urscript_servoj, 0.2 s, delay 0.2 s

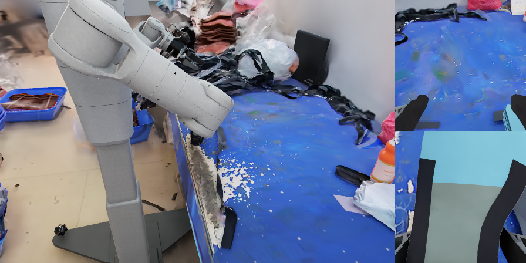R joints -37 -85 -11 -80 69 38 -20, 322 222 57, 21 50 -84, 93 -37 2, 65. L joints 104 -75 -141 -113 15 37 -81, 363 406 266, 78 -29 -55, -35 -94 0, 82. Camera 75 -765 683, 19 82 -54, 97 -23 0
servoj([-0.6533, -1.4917, -0.1914, -1.3943, 1.2055, 0.6679, -0.3431]) # right
rq_move(54) # right
servoj([1.8113, -1.3064, -2.4666, -1.9805, 0.2575, 0.6380, -1.4112]) # left
rq_move(0) # left

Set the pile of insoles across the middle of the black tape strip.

servoj([-0.9957, -1.2878, 0.0891, -1.6891, 1.3320, 0.6278, -0.9459]) # right
rq_move(130) # right
